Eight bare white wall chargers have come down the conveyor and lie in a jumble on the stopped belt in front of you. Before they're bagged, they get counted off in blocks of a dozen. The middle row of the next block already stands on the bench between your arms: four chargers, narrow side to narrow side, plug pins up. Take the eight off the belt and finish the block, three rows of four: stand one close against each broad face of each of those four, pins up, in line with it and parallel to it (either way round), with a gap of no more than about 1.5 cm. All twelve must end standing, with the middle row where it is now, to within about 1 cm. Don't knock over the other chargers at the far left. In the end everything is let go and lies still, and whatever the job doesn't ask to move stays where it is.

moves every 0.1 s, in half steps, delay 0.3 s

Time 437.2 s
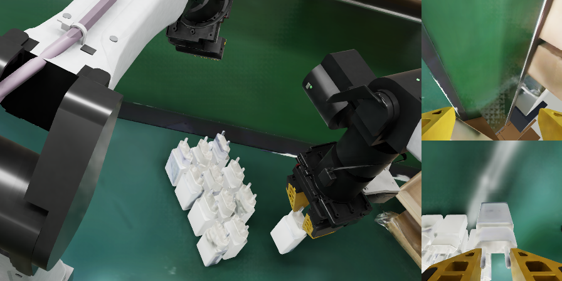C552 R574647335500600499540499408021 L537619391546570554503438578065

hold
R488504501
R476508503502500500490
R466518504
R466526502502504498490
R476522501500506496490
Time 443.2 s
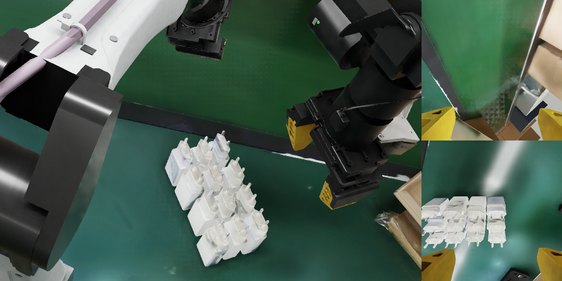C552 R569627340502600502540501408065 L537619391546570554503438578065

hold
hold
hold
hold
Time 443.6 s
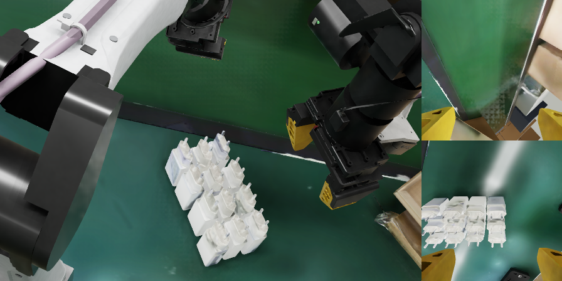C552 R569627340502600502540501408065 L537619391546570554503438578065

hold
hold
hold
hold
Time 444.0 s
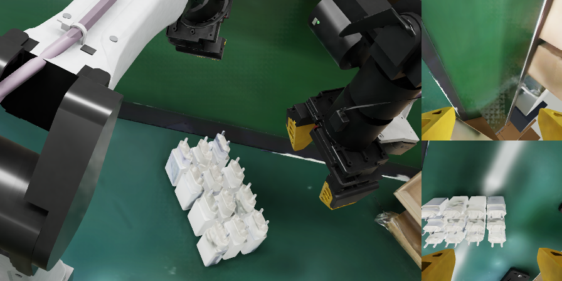C552 R569627340501600502540501408065 L537619391546570554503438578065

done
